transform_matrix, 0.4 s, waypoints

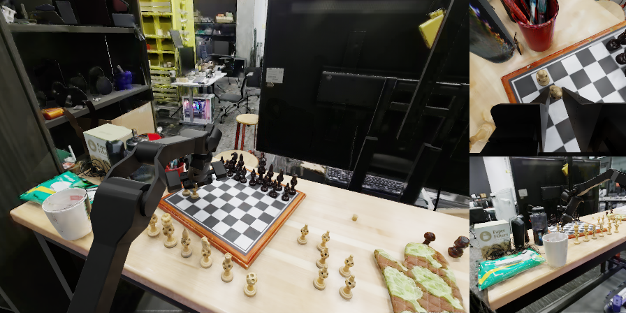R 538 121 68, 33 38 -86, 75 -66 0, 16. Camera 13 -218 524, 82 31 -48, 38 -93 4
matrix: 0.568 0.753 0.332 0.538 0.653 -0.658 0.376 0.121 0.502 0.004 -0.865 0.068; gripper: 0.016

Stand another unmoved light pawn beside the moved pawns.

matrix: 0.567 0.754 0.332 0.535 0.653 -0.657 0.376 0.109 0.501 0.003 -0.865 0.096; gripper: 0.000
